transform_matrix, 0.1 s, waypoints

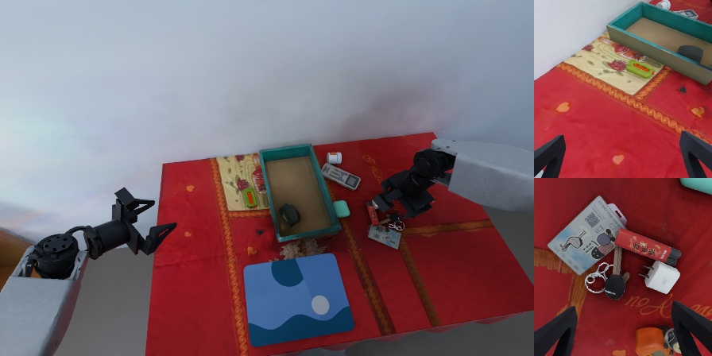R 464 -352 102, -1 1 -100, 95 32 -1, 73. L 478 278 188, 55 -67 -50, -77 -63 1, 89. Base. Head -8 56. Camera 171 53 775, 54 -7 -84, -13 -99 -1
right matrix: -0.321 0.947 -0.011 0.464 0.947 0.321 0.012 -0.352 0.015 -0.006 -1.000 0.102; gripper: 0.073
left matrix: 0.322 -0.773 0.546 0.478 -0.381 -0.634 -0.673 0.278 0.867 0.009 -0.499 0.188; gripper: 0.089
base: 0.000 0.000 0.000
head: -0.143 0.977

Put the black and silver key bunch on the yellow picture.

right matrix: -0.198 0.980 0.010 0.452 0.980 0.198 -0.005 -0.395 -0.007 0.009 -1.000 0.076; gripper: 0.075
left matrix: 0.324 -0.770 0.550 0.478 -0.381 -0.638 -0.669 0.278 0.866 0.007 -0.500 0.188
base: 0.000 0.000 -0.003
